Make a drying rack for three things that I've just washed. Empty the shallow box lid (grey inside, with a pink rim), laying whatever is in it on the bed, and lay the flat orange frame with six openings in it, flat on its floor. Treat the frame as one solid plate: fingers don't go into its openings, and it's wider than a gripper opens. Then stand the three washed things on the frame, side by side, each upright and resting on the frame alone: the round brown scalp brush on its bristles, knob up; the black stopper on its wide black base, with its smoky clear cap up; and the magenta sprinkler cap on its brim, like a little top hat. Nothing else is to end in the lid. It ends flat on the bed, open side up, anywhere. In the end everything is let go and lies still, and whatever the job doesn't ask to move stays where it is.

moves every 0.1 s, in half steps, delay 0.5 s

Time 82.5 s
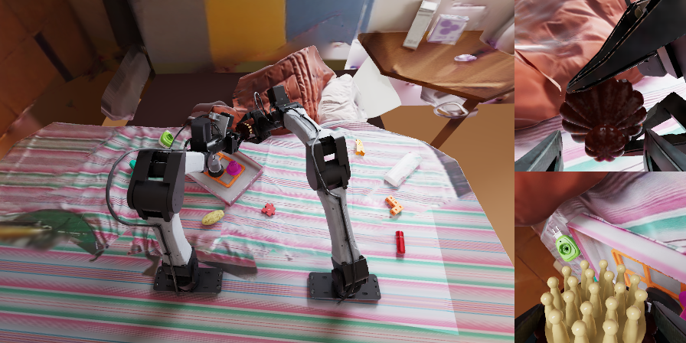C556 R483685417419555517534570437067 L480682413554539574584483448054

L500498502500500500486
L500498502500500500486
R500500500500500500528 L500500502
R500500500500500500528 L500498502
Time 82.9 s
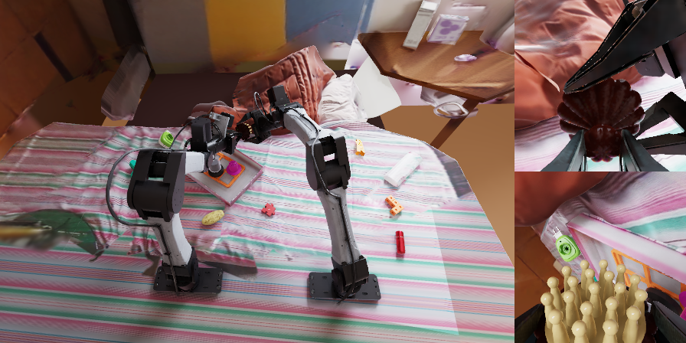C556 R483685417418555517534570437067 L481682413555539574583483448024

R500500500500500500519 L500500500
hold
L500504496
L500504496
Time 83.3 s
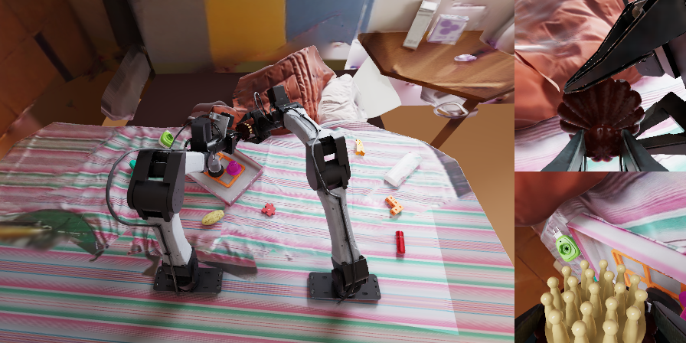C556 R483685417418555517534570437071 L481682413555539574583483448024

R520486495 L485494477
R542472492 L470484455
R585452472502506500500 L443486449483502515490
R622422458506512502500 L415486452467504530490
R639394443514520503500 L421478480460508546490
R639378437520526505500 L436458511463516556490
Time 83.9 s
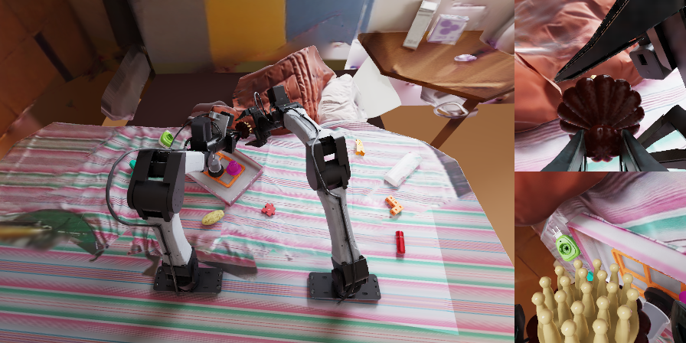C556 R483685417418555517534570437094 L481682413554539574584483448024

R605398443518520503500 L445462529461520564490
R578428452512514501500 L442498531453518568490
R539458474510506501500 L437526525446516571490
R515474483508502502500 L437530523444516571490
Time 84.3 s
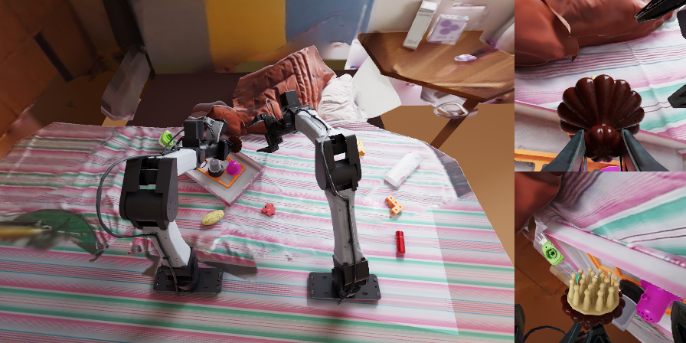C556 R497687411421559516532563429094 L472688403549563560586476455024

R506474492508500502500 L437540529459514558490
R504468496510500499500 L436552531474512545490
R504464498510500499500 L449552519487508529490
R504464498512500499500 L466546508495506518490
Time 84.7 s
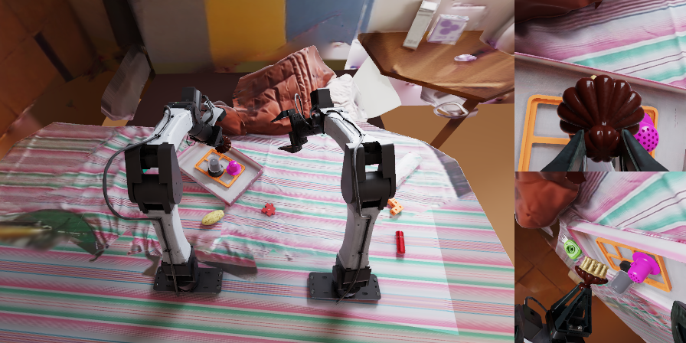C556 R515675403422556528523567430094 L463684403530591528588485456024

R504468498510500499500 L482524501499506510490
R504478498506500500500 L488516495496504506490
R504494500 L489516489494504502490
R504504502 L491516488494504502490
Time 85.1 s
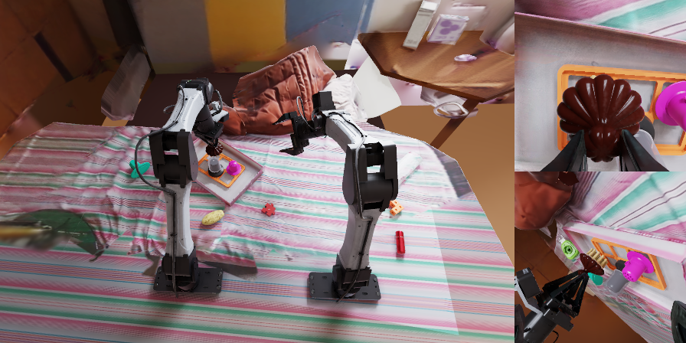C556 R515676402422557528523566429094 L456691406504600502588497453024

R502504500 L491516488494504502490
R500504500 L491516488494504502490
R500504500 L493514490
R500504500 L496508494
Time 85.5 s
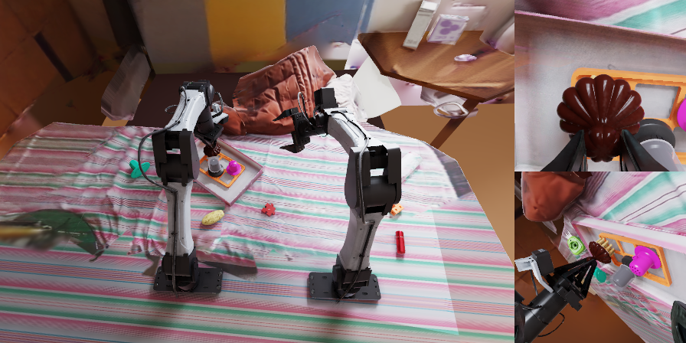C556 R516671401422555530523570432094 L454694408500600502588501452024

R500504500 L496504496
R500504500 L496504496
R500504500 L496504496
L496504496
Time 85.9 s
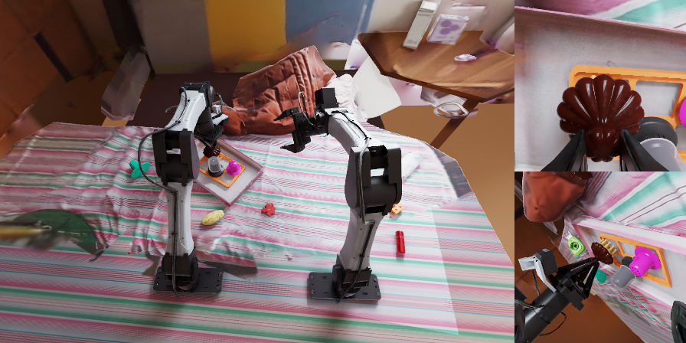C556 R516671402422555531523570432094 L454695407500600501587501451024

L496504496
L496504496
L496504496
L496504496
L496504496
L496504496
L496504496498498500536
L496504496498498500536
L496500498500498500522
L498498502
L498496502
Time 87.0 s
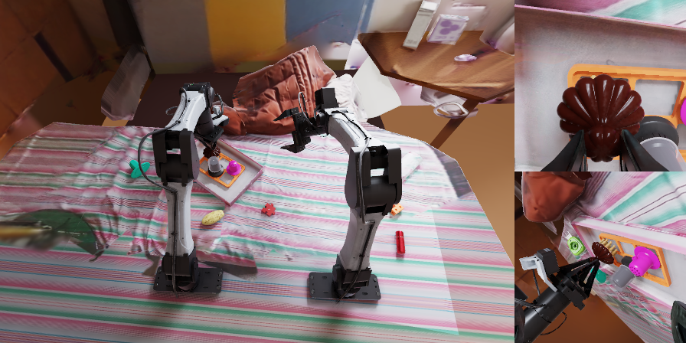C556 R516671401422555530523570432094 L454695407499600500587501450024

L498494502
L500472502504500500500
L500450502508500500500
L483412485510496499500
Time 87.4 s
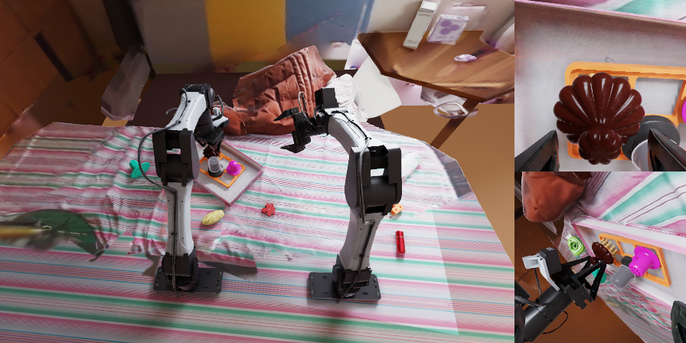C556 R516671401422555530523570432094 L454696406499600499587500450059

L465376472514492499500
L437368447514482499500
L418376430514474499500
L428414426508478500500
L447450437502484500500
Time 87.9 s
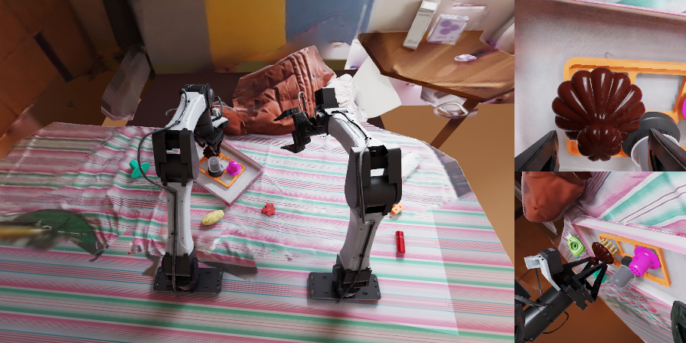C556 R516671401422555530523570432094 L453696405499600497587499450059

L478476463500494500500
L497484480
L503482490
L506478492
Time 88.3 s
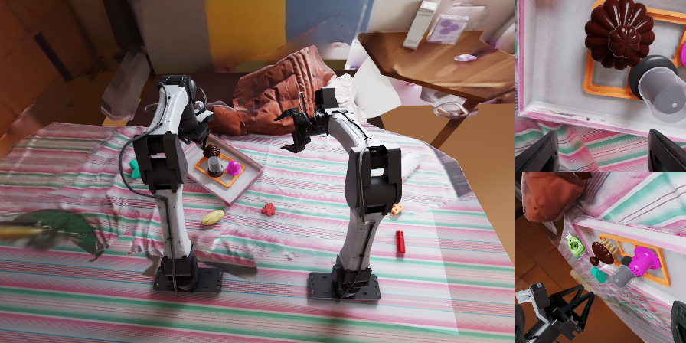C556 R516671401422555530523570432094 L442680395499600500591501459059

L506478494
L506478494
L504480496
L504488498
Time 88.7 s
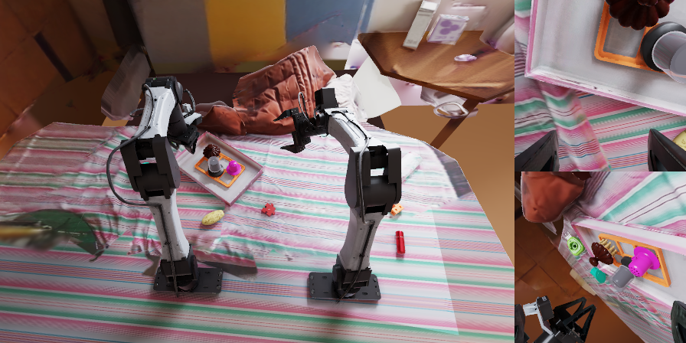C556 R516671402422555530523570432094 L437678390499600498593500464059

L504496498
hold
hold
hold
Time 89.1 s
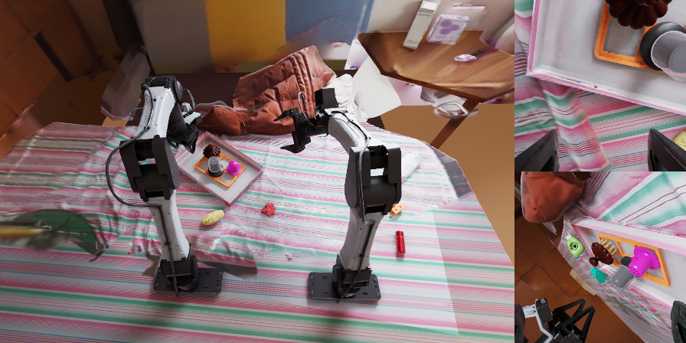C556 R516671402422555530523569432094 L437676390499600500593501464059

hold
hold
hold
hold
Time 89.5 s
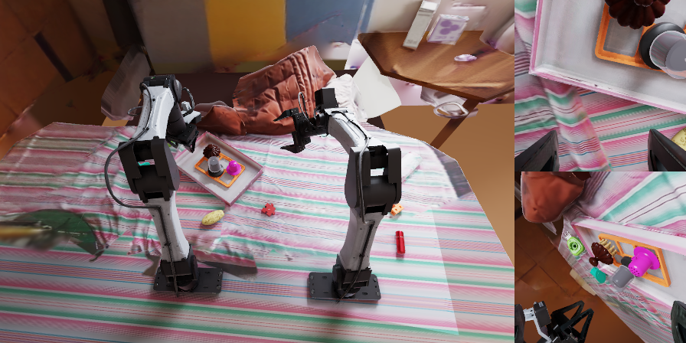C556 R516671402422555530523569432094 L437675389499600501593501464059

hold
hold
hold
hold
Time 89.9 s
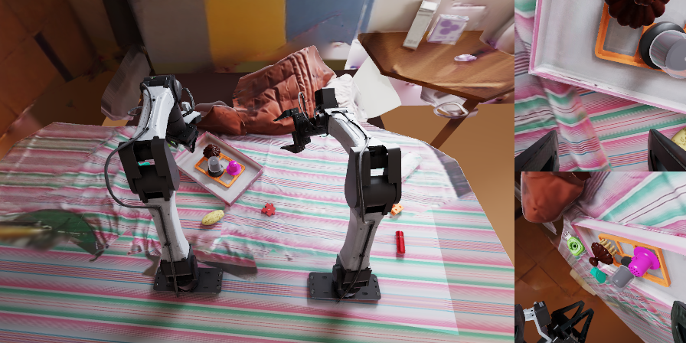C556 R516671402422555530523569432094 L437675389499600500593501464059

hold
hold
hold
hold
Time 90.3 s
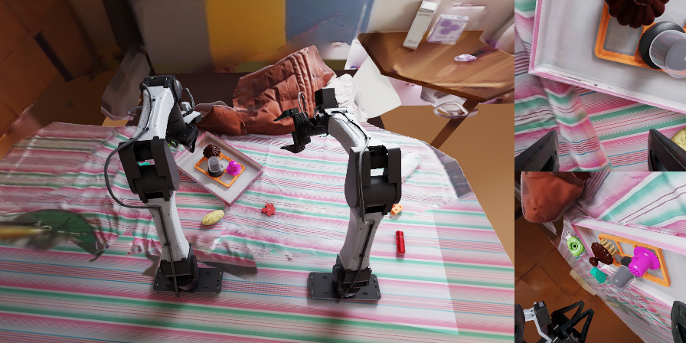C556 R516671402422555530523569432094 L437675389499600500593501464059

done
